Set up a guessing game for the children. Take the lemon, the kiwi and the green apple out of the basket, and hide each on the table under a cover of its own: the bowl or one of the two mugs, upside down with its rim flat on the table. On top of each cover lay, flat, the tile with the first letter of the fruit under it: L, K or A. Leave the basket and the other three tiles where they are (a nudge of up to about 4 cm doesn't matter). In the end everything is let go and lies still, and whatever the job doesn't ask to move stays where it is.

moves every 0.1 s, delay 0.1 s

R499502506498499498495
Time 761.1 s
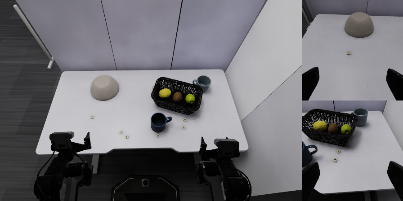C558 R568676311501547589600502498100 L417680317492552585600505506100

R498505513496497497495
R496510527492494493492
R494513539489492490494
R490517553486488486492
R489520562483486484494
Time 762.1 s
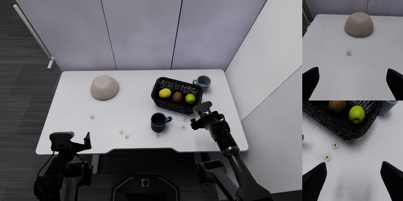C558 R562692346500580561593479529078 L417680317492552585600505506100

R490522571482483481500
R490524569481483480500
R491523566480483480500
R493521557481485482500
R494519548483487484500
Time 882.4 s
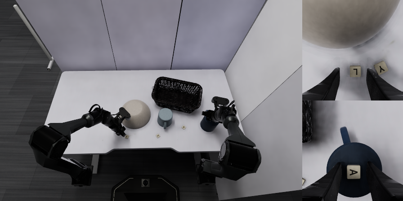C558 R585712355508591540597503474036 L459728344514598516567502425039

R500498501
R500498501
R500493500
R499487499
R499477496
R498470492
R498472491
R498477492
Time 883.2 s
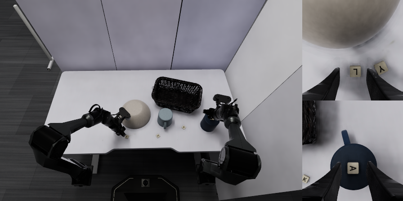C558 R585703354508591541597503474036 L459728344514598516567502425039

R498487494
R499494496
R499497497
R499498497
R499498498
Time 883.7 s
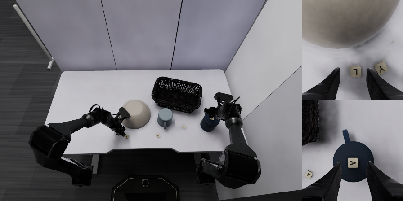C558 R585701354508591541597503474036 L459728344514598516567502425039

R500498498
R500498498
R500498499
hold
hold
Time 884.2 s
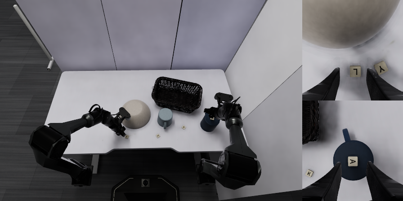C558 R585700353508591540597503474036 L459728344514598516567502425039

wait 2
R496501500500497500500
R493503500500494499500
R485505499499488499500
R478508498499483499500
R470512497498476500500
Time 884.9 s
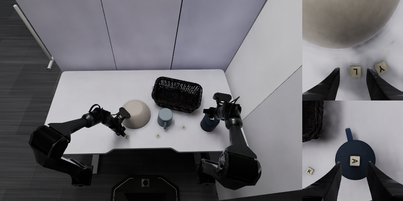C558 R582701353505591540599502484036 L459728344514598516567502425039

R464513497498472500500
R461514498499469499500
R460515498499468499500
R460516497498468499500
R460517497497468499500
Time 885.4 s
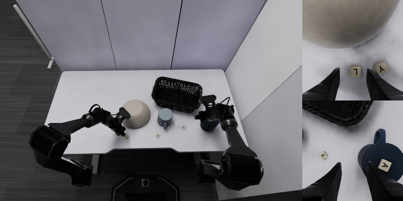C558 R568704351490592538598501521036 L459728344514598516567502425039

R460518496497468499500
R461519496497469499500
R465523496497472499500
R469527496498475500500
R476534497498481500500
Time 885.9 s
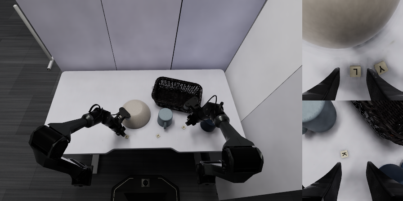C558 R551711349476593526577502563036 L459728344514598516567502425039

R482540497499486500500
R490542498499492499500
R495542499499496499500
R498534499
R499526498
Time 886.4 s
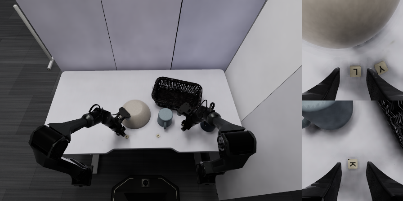C558 R546725349473594522569503572036 L459728344514598516567502425039

R499516497
R499510497
R499507496
R499507496
R499507496
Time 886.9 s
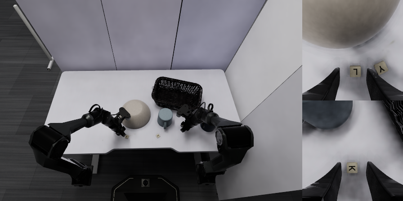C558 R546728350473593523569502572036 L459728344514598516567502425039

R499507495
R499505496
R500503498
hold
hold
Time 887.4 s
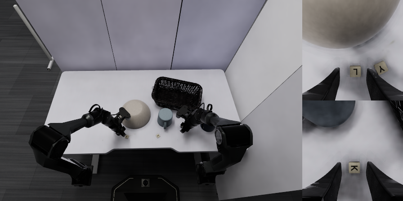C558 R546729349473594522569503573036 L459728344514598516567502425039

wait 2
L501502500500499500500
L501504499500498500500
L502507499500497500500
L502508499500496500500
L502507499
L501507499
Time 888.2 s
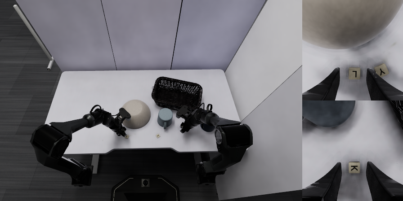C558 R546729349473594522569503573036 L459730344514598516570502428039

L501508499500499500500
L500507499
L500507499
L501507499
L501508500
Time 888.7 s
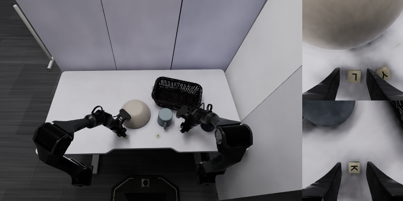C558 R546729349473594522569503573036 L459733344513598516570502428039

L501508500
L501508499
L501508499
L500500500
L500500500500500500500
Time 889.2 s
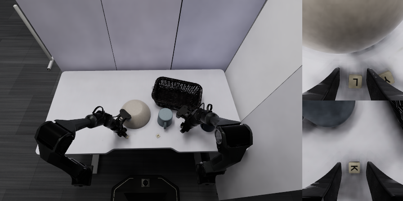C558 R546729349473594522569503573036 L460734345514597517571502429039

hold
hold
L500501499500500500461
L500501499500500500461
L499501499499500500477
L499501499499500500483
